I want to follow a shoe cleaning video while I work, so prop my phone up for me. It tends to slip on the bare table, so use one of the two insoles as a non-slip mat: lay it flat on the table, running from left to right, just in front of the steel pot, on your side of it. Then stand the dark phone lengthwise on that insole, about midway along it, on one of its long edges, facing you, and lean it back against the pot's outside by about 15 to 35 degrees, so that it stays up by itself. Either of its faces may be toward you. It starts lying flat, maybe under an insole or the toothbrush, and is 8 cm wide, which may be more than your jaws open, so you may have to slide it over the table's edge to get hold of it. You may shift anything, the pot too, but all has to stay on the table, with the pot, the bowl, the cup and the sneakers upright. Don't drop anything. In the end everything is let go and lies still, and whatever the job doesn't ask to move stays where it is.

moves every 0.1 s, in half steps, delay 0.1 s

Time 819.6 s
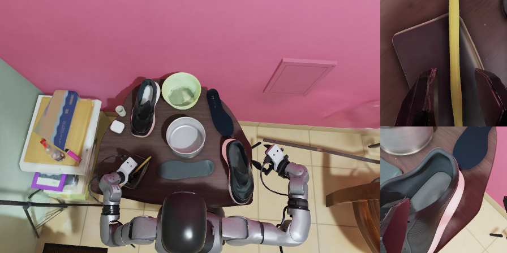C571 R565742309442560555570502571080e580710237 L438778298542581541572498431031e427739234

L503516496
L502512498
L502510498500498502485
L502508498500498502485
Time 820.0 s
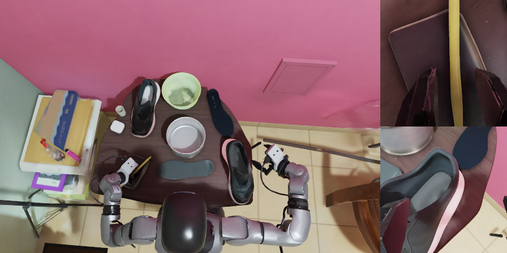C571 R565742309442560555570502571080e580710237 L438780298541581541572499431028e427740234

L504506499500500500474
L504504499500500500482
L504504499500500500492
L503504496500500500492
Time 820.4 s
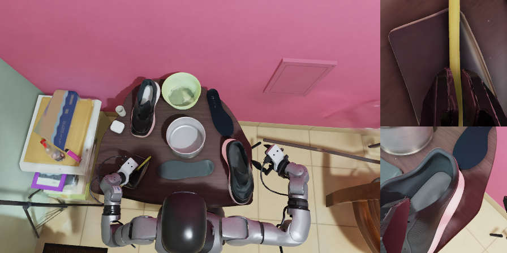C571 R565742309442560555570502571080e580710237 L438780298541581542573499431008e427740234

L503504496498500500492
L503504496
L503504496
L502504498
L500504498
L500504498
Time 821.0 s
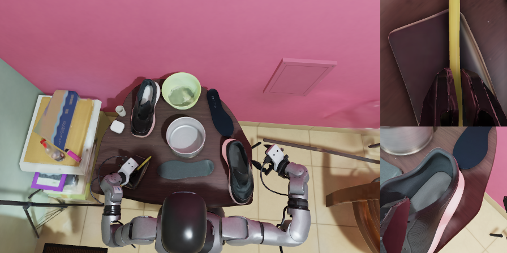C571 R565742309442560555570502571080e580710237 L438780298540581542573500431008e427740234

L500504498
L500504498
L500504498
L487482504498494500492
L472460510498486500492
L463462517500484500492
L466472526504486501492
L468490524504486499492
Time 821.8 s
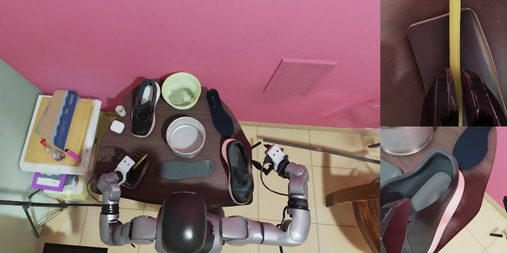C571 R565742309442560555570502571080e580710237 L434777300537582543577499436008e426739235

L465494521502486500492
L463494521504486501492
L464494523504486501492
L471492518504490501492
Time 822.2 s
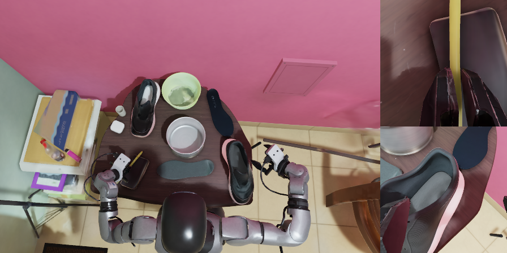C571 R565742309442560555570502571080e580710237 L429777302534582546582498443008e426739237

L473492519504490501492
L469490520504490503492
L464490525504488503492
L462492525504488503492
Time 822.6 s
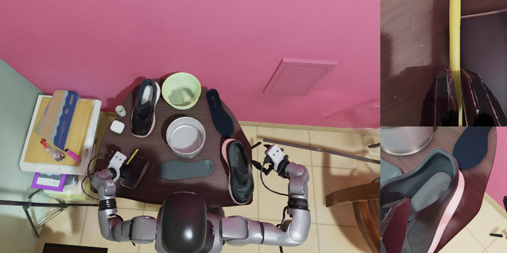C571 R565742309442560555570502571080e580710237 L425778304532582548585497448008e426739240

L465492521504488503492
L467492520504488503492
L471492518504490503492
L473494519504492503492
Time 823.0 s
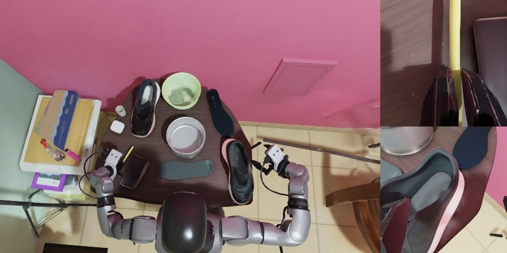C571 R565742309442560555570502571080e580710237 L421778307529582550589497454008e426739242

L473498517504494503492
L476500515503496505492
L480500513
L482498514
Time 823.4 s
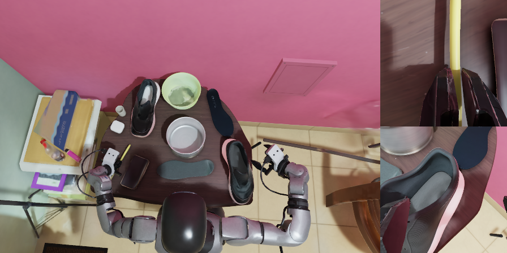C571 R565742309442560555570502571080e580710237 L418780309527582551591497458008e426739244

L482496512504498503492
L482496512
L484494512
L486494514
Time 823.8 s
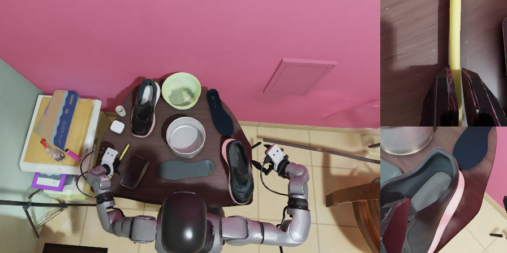C571 R565742309442560555570502571080e580710237 L416781309526582551591497459008e426739245

L486494512503498505492
L486494510
L488494511
L490496511
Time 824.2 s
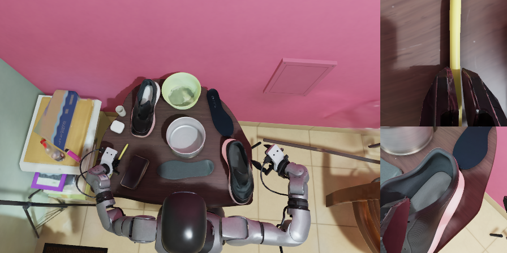C571 R565742309442560555570502571080e580710237 L415782310525582551592497460008e426739246

L492498511
L493500509
L495500509
L495502509
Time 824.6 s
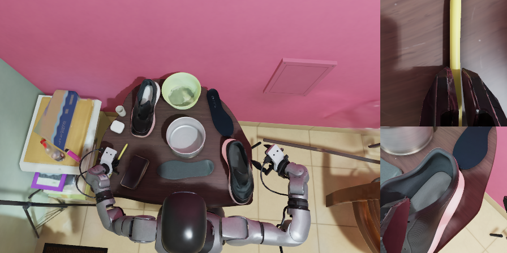C571 R565742309442560555570502571080e580710237 L414783310525582552592498460008e426739247

L495504507
L495502505
hold
hold
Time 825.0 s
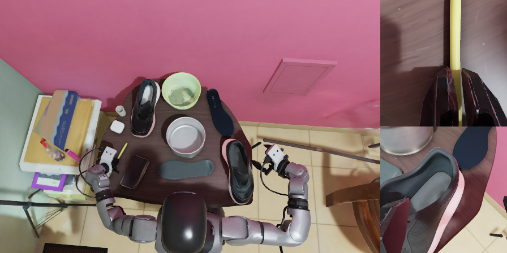C571 R565742309442560555570502571080e580710237 L414783311525581553591499459008e426739248

hold
L498502500500500500514
L498502500500500500507
L498492498500500500519
L496478499502500500513
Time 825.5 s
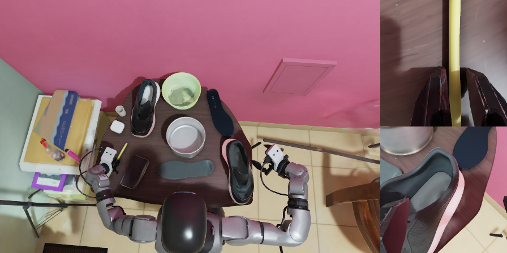C571 R565742309442560555570502571080e580710237 L414784311525582552591498459018e426739247

L495460491502500500524
L494444487502500500517
L504450484502500498524
L513466482503502496516
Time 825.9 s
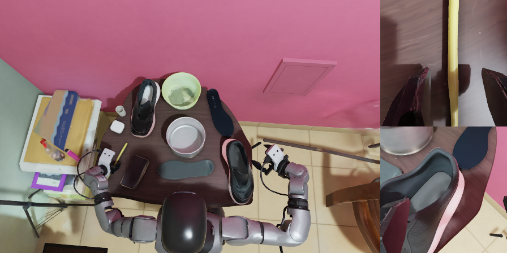C571 R565742309442560555570502571080e580710237 L413780308523583551592498460047e425738245

L515478480501502494509
L515480478
L515480478501502494500
L517480478501502494500
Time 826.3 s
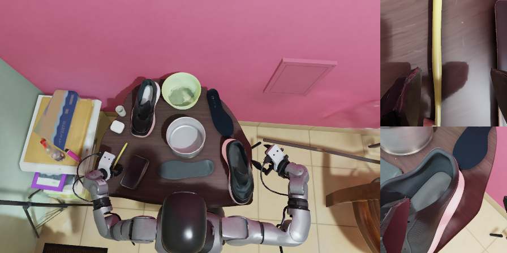C571 R565742309442560555570502571080e580710237 L415778303525583549592496460059e424737240

L514482488
L512486486501500496514
L513488480499500496514
L516488474499502496508
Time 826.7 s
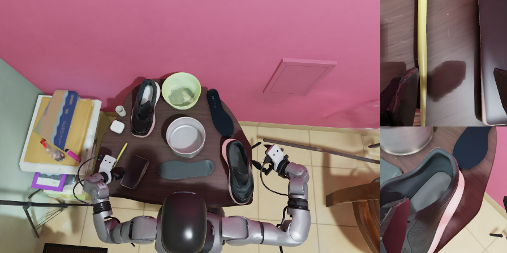C571 R565742309442560555570502571080e580710237 L417777299527584547591493460068e424737236

L517486476501502494500
L517488476501502494500
L515488478499502494500
L515488478
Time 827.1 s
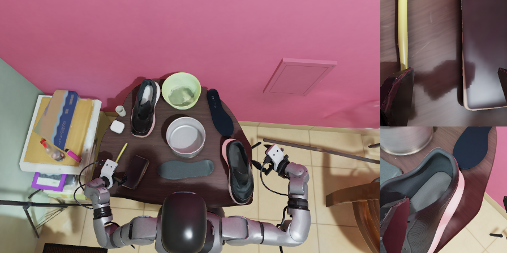C571 R565742309442560555570502571080e580710237 L420777293530584545591489460072e425737232

L512488484
L510490485501500496507
L510492487501500496507
L510496483501500496505
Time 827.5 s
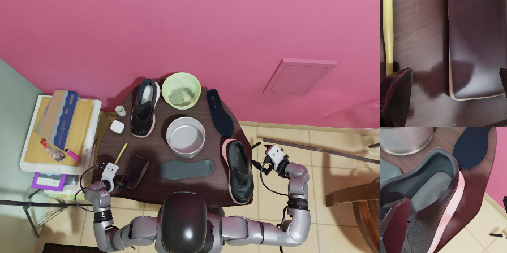C571 R565742309442560555570502571080e580710237 L422776290532584543590487459076e425737229

L510496485
L508494487
L508492489
L506494489
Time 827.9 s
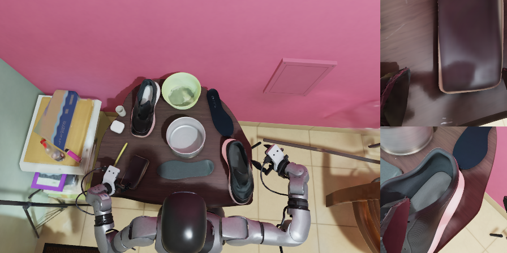C571 R565742309442560555570502571080e580710237 L424777287533584543590486460079e426737226

L505494493
L503494492500502500500
L503494492
L503496492
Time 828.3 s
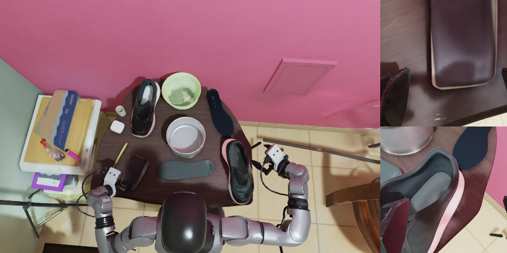C571 R565742309442560555570502571080e580710237 L425777285533584543590485459079e427737225

L505494493
L505496493
L503496492502500498500
L503496492
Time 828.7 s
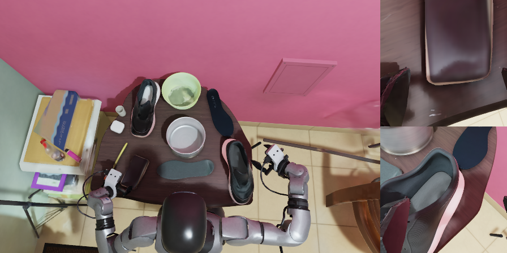C571 R565742309442560555570502571080e580710237 L426777283533584542590485459079e428737223

L503496492
L505494493
L505494493502500498500
L503494494
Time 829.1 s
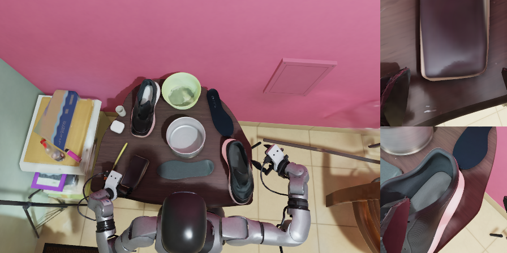C571 R565742309442560555570502571080e580710237 L426777281534584542590484459079e428737222

L500496498
L500496500
L500496500
L500496500
L500496500
hold
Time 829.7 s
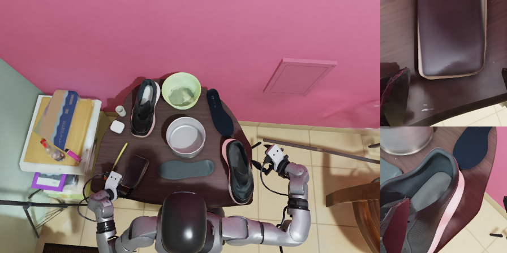C571 R565742309442560555570502571080e580710237 L426777281534584543590484460079e429737221

hold
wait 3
L501506504498502500500
L501512506
L501518506496504497500
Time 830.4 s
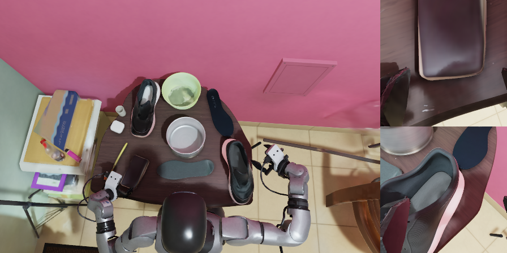C571 R565742309442560555570502571080e580710237 L427777281535583543590484459079e429737221

L499520506
L497516504
L500514502
L500514500
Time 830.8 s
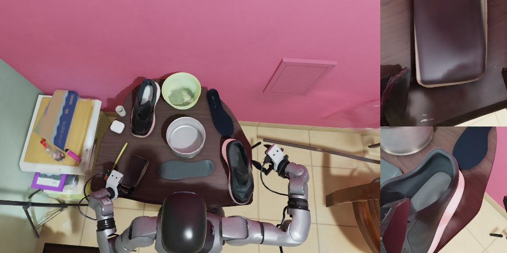C571 R565742309442560555570502571080e580710237 L428779282537583541589482457079e428738222

L502514500500502502500
L500514500
L502510498
L505508497499500504500
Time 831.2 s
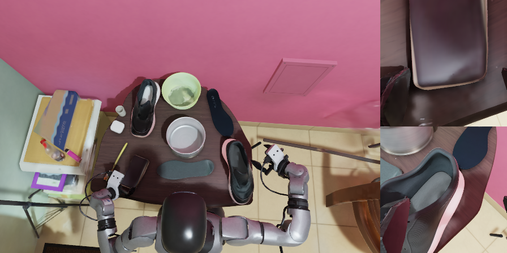C571 R565742309442560555570502571080e580710237 L428781282538583541588482456079e429738222

L506506497
L508504497501500506500
L505504497
L505506497503500508500
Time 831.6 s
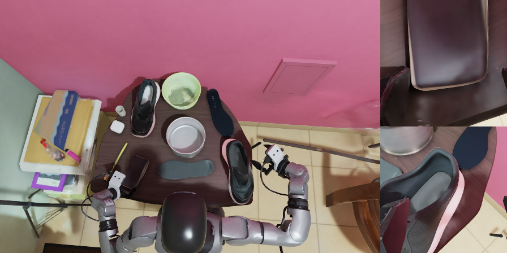C571 R565742309442560555570502571080e580710237 L429781282536583542589484457079e430739221

L500510498506500515500
L502512498507500521500
L502512500507502521500
L502508500506502517500
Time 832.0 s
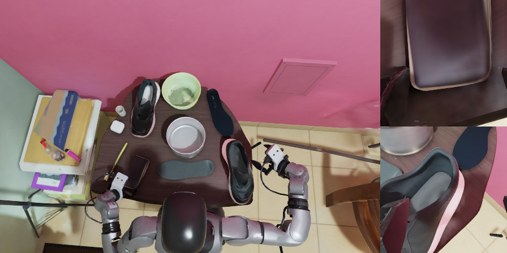C571 R565742309442560555570502571080e580710237 L430782282529584545590492457079e432739219

L502508502505502511500
L500506500501502506495
L500506500499500504495
L500504500500500502480
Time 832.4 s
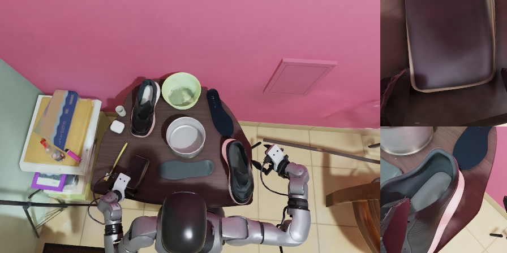C571 R565742309442560555570502571080e580710237 L430783282524585547590499456076e433740218

L500504500500500502482
L500504498500500502483
L500504498500500502483
hold
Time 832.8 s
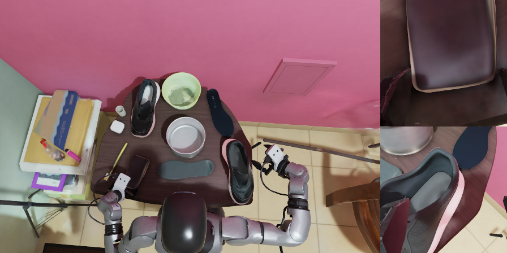C571 R565742309442560555570502571080e580710237 L430783282524585547590499456075e433740218

hold
L500504498
L500504498
L500504498
L498504498
L500504498
L500504498
L498504498
L506480501505508505490
L514458502514518512490
L523454509522524515490
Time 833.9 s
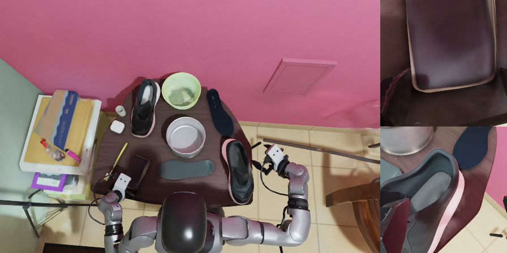C571 R565742309442560555570502571080e580710237 L430783281523585547589501454075e434739217

L525458522528528518490
L523470523524524513490
L525478522524524515490
L530482520524524515490
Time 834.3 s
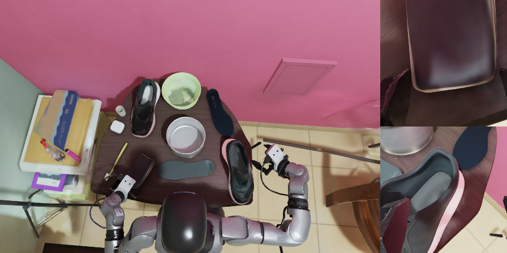C571 R565742309442560555570502571080e580710237 L434777283523581554581515444075e434738213

L530484518522522513490
L530482520522524513490
L531482521524526513490
L530484518522524513490
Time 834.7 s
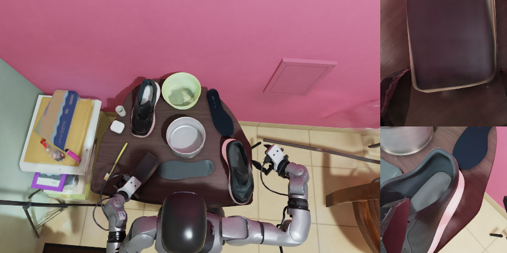C571 R565742309442560555570502571080e580710237 L438775285523576561572528437075e436737212

L532484519522524513490
L532484517524524513490
L530486516523522511490
L530486516522522513490
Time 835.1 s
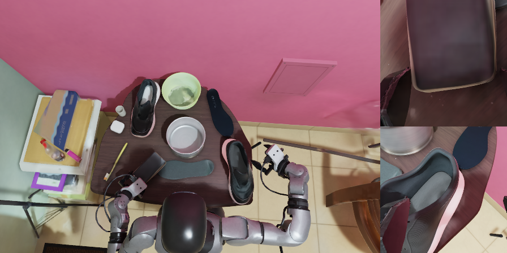C571 R565742309442560555570502571080e580710237 L442773288526570566560542432075e436737211

L530486516522524513490
L530486514521522511490
L530486514520524513490
L532486517522524513490
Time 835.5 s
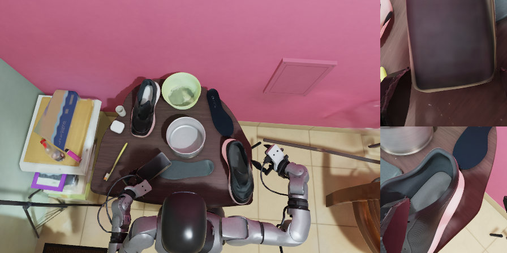C571 R565742309442560555570502571080e580710237 L446772290529565571548554431075e436736210

L530486514520524513490
L532486515521524511490
L532484517524524513490
L530484514523522511490
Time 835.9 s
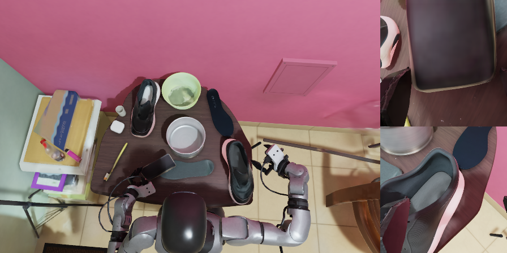C571 R565742309442560555570502571080e580710237 L450770292532560574534565432075e435736211

L532484515523522511490
L534484515523524511490
L532486515521522511490
L533488513519522511490
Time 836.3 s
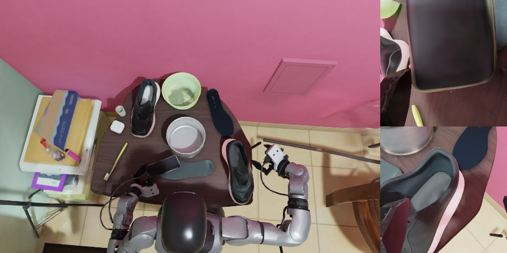C571 R565742309442560555570502571080e580710237 L455769295537553576520575437075e434737213

L534486515521522511490
L536486515521522511490
L536490515517518508490
L537496513513514506490
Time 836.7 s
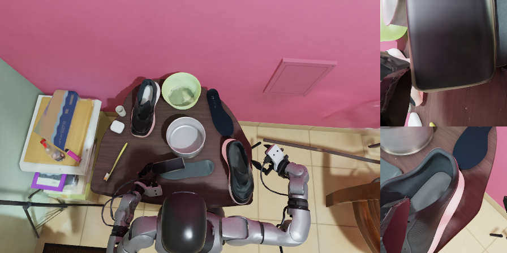C571 R565742309442560555570502571080e580710237 L460767297542549577507583444075e433738215

L537498513512512504490
L539498513512512502490
L538498515512512502490
L538498515510512503490
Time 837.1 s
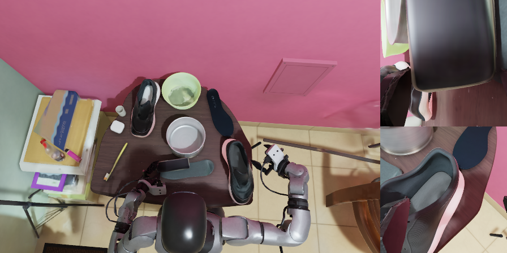C571 R565742309442560555570502571080e580710237 L465768299545546577499586449075e434741218

L533498511508510501490
L531498510506508501490
L529498510506506499490
L529496512506504499490
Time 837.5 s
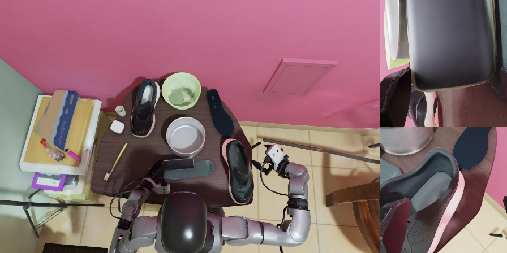C571 R565742309442560555570502571080e580710237 L469769301548544576494588452075e435743221

L527498510506504499490
L525496510506504499490
L523496509506504499490
L521494509504504499490
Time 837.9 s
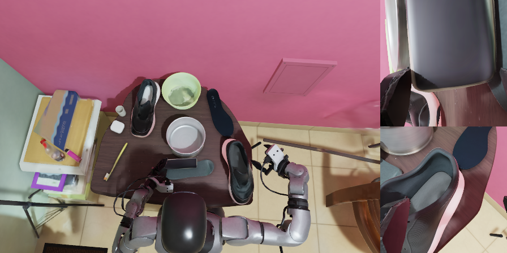C571 R565742309442560555570502571080e580710237 L473770302549544576491589454075e436745223

L521494509504504499490
L519494507505504497490
L519496507
L517494506505502497490
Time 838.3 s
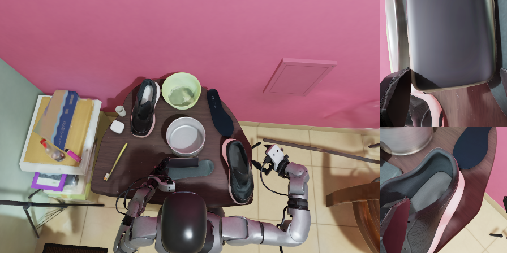C571 R565742309442560555570502571080e580710237 L475770303549543575490589455075e437746224

L519490509506504497490
L517492508506504499490
L519492509505504497490
L519492507505502497490
